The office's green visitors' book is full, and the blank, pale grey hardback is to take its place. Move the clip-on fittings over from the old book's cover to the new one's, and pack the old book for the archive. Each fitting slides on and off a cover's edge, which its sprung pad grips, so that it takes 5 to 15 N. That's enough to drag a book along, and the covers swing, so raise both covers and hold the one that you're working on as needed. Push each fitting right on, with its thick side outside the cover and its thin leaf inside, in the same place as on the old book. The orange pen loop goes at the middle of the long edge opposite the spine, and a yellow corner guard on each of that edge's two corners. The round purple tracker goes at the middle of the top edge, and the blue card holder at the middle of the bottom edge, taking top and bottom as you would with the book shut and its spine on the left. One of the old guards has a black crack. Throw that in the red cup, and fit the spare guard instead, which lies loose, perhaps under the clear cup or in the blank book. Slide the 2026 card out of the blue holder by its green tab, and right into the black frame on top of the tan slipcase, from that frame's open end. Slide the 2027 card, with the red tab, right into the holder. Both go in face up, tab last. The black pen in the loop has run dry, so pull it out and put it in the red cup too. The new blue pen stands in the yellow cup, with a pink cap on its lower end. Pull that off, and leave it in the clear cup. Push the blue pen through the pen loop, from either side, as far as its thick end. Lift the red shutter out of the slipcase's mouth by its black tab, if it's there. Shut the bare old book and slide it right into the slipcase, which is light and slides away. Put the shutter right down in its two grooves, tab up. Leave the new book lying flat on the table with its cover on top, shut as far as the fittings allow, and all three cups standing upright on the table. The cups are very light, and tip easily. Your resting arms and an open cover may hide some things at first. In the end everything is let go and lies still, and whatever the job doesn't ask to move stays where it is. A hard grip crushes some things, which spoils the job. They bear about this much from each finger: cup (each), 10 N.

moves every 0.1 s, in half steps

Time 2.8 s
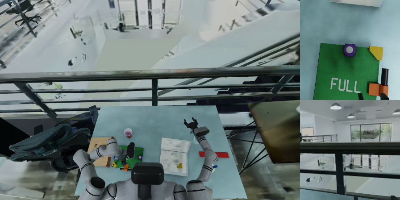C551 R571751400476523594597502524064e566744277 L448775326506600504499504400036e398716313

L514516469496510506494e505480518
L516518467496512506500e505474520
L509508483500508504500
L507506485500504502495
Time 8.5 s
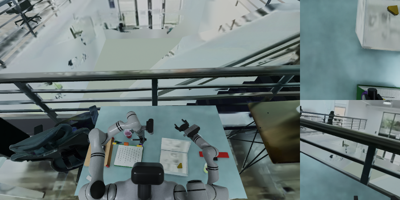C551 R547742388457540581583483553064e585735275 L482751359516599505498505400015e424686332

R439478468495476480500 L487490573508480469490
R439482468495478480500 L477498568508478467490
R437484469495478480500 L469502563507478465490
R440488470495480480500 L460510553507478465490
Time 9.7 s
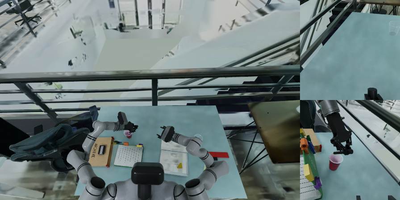C551 R509739368448565555547469583054e586719303 L464756386563570534539509408015e392712312

R436506471497484488500 L470516526504484476490
R436510471497486488494 L474514524504486478490e504544470
R433510469499486488495 L476512522502488478490
R435512469499486490493 L479510520502488480490
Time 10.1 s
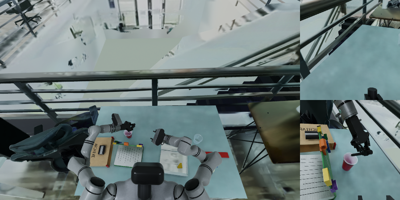C551 R496742361448571548537468587048e578717312 L459758391570558542548506412015e392719306

R433512469499486490495 L481508519503488484490
R435514469497486490493 L485506515501492486490
R433514469497486490495 L485506513501492486490
R436514471497486490494 L487504511501492488490
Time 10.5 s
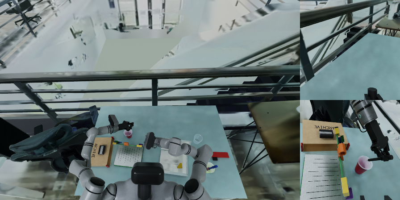C551 R486745356449575542528468590041e569715319 L456759394572551546552503415015e393723304

R435514469497486490500 L489506511501494490490
R460506481500492494500 L492502507502496494490
R465506483500492494495 L494502504
R465510483498494494495 L494500506502498496490
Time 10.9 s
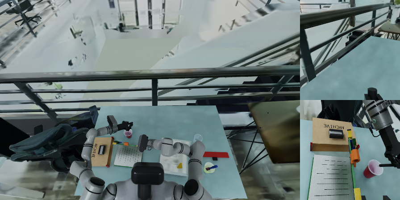C551 R477747351451579538520468593036e560713323 L455760395573548549555502416015e394724302

R460508479498492494500 L494500506502496494490
R475504490500494496500
R479504492500496496500 L496500502
R479504492500496496500 L496498504
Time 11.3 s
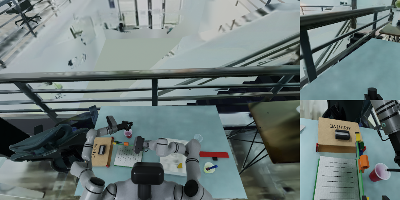C551 R471749348452581535515469594033e553711325 L454760396573546550556501417015e394725302

R479504490 L496500504500498498490
R483504491500496498500 L498498504
R485504493
R485502493500496498500 L498498502500498498490
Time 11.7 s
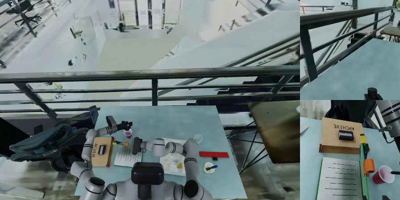C551 R467750347453582533512469594033e550711326 L454760397573546551557500418015e395725302

R485502493 L500498504
R487502493500498498500 L498498502502498496490
R492502497
hold
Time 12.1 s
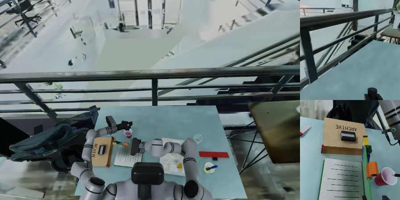C551 R465750346453582532511469594033e548710326 L454760397574544551557500418015e395726302

hold
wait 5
R491514509504500500500 L496520500498502502490
R483530517510500499500 L492540501496504504490
R477540520508500499500 L496552498
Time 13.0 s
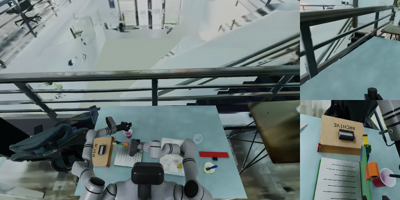C551 R464753348454581536511465593033e547712325 L451765397573546551557500418015e396726303

R474544522504500500500 L502552496
R475540520 L502556494
R479536516 L500554496
R488520507500502500466e500494502 L502550496
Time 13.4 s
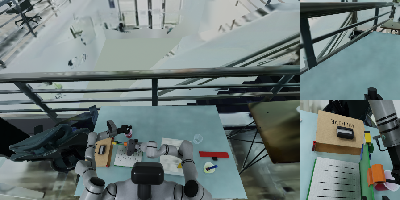C551 R459762352454581537511463592027e545715323 L450778396573546550556500417015e400727305

R496506500500502500466e505486508 L504548496
R498496502502500500479 L506526498500502498517
R500496502 L506504500500502498517
R500496504 L506494502500502500515
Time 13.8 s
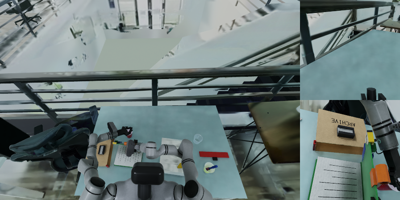C551 R458762351455581537511463592003e545714324 L450783396574546550556499417029e402727307

R500496504 L502496502
R500496504 L502496502
hold
hold
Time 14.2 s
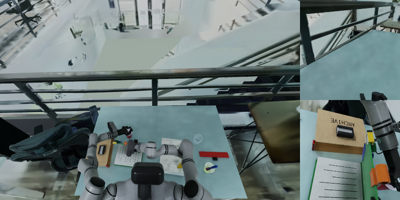C551 R459762352455581538511463592003e545714324 L450783396574546549556499417031e402727306

L487476491
L473452482
L456448473504504506500
L452454470505508512500
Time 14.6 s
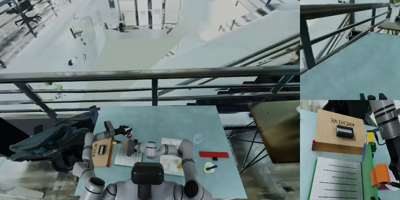C551 R459762352455581538511463592003e545714324 L447774393574546549554501416031e397727302

L454456471503510512500
Re506488506 L452458474505514516500
Re506488506 L452458472507518518500
L452456472509520519500
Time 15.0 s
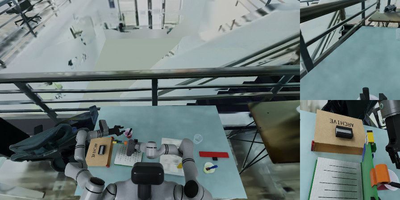C551 R459762352455581538511463592003e546712325 L438766387574552543545509411031e389721300

L452454472509520519500
L452450474509520519500
L452450474509520519500
L456452469509520519500
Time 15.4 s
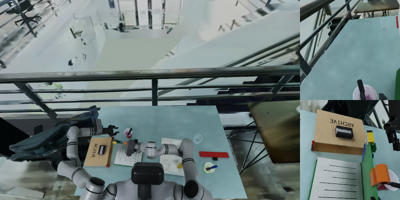C551 R459762352455581538511463592003e546712325 L427756380571561534527522406031e383711301

L455456465509520519500
L461466455510522521500
L464474447510522521500
Re506490506 L475490436507520519500e481498465
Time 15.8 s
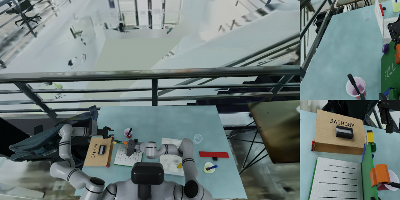C551 R458762352455581538511463592003e546712325 L421750370567569528507531405031e378705297

Re506488506 L485502433507518518500e483510457
L495518430505516516500
L499522436505514514500
L499516460503508510500
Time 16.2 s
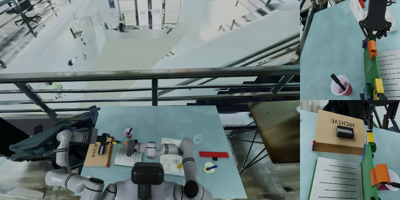C551 R458762352455581538511463592003e546711326 L420752357562575523493535407031e375707289

L506520479502504506500
L515526489
L517528489500502502500
L511522491
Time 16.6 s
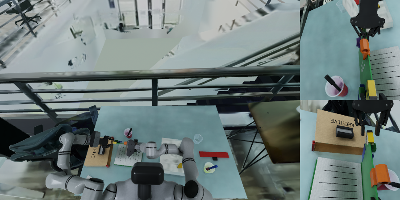C551 R459762352455581538511463592003e546711326 L422757355560576523490536407031e375710286

L512516497
L510516501
L512514503
L510512503
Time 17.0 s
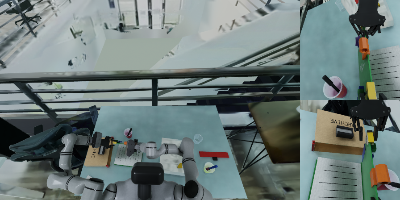C551 R459762352455581538511463592003e546711326 L424760355560576523490536407031e376712286

L512510503
L512512503
L510508503
L506504502500502500468
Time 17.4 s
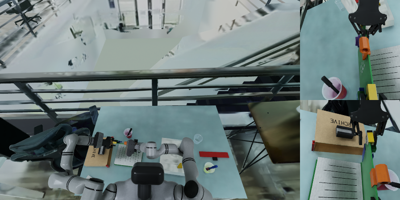C551 R459762352455581538511463592003e546711326 L425761356560576523489536407026e377713286

L504500502500502500468
L502500500500500500480
L502500498500500500487
L502500498500500500487
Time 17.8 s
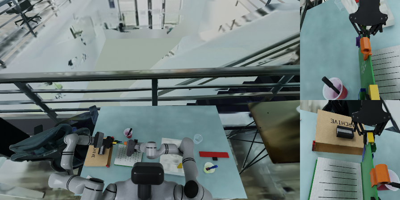C551 R458762352455581538511463592003e546711326 L426761356560577523489536408013e377713287

L500500498500500500487
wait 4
L492494497
L482486495
L467476494
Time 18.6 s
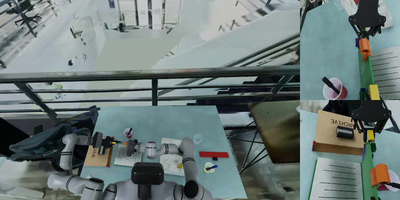C551 R458762351454581538511463592003e546711326 L425760355561576523489536408013e376712286

L458472495
L462478507496490500490
L473484520492480499490
L495496536490472497490
